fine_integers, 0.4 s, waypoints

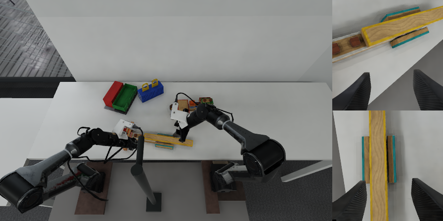R 204 -91 133, 8 47 -88, 99 -16 0, 51. L 147 104 110, 22 -61 -77, -48 -75 45, 47. Camera -175 -37 889, 54 0 -84, 0 -100 0
20422,-9115,13339,-21069,-17959,-5393,5138,14682,10400,10967,24473,-5506,4871,4699

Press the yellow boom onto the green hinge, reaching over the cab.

20432,-9114,13341,-21086,-17932,-5384,5148,14735,9766,10548,24658,-1380,2094,5304
